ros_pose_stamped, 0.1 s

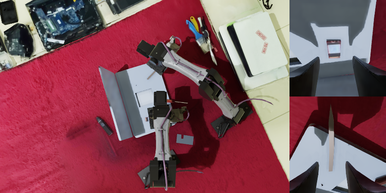R 408 -38 70, 2 -12 -99, -96 -28 1, 40. L 218 117 61, -3 2 -100, -90 43 3, 50. Camera 188 153 1461, 10 -5 -99, -56 -83 -1
right_pose: {position: {x: 0.4085, y: -0.0377, z: 0.0700}, orientation: {x: 0.798, y: -0.599, z: 0.047, w: 0.043}}
right_gripper: {position: 0.0399}
left_pose: {position: {x: 0.2178, y: 0.1166, z: 0.0613}, orientation: {x: 0.532, y: -0.847, z: -0.015, w: 0.007}}
left_gripper: {position: 0.0496}

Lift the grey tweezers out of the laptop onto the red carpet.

right_pose: {position: {x: 0.4070, y: -0.0396, z: 0.0689}, orientation: {x: 0.799, y: -0.598, z: 0.046, w: 0.048}}
right_gripper: {position: 0.0402}
left_pose: {position: {x: 0.2197, y: 0.1144, z: 0.0643}, orientation: {x: 0.534, y: -0.845, z: -0.006, w: 0.006}}
left_gripper: {position: 0.0501}
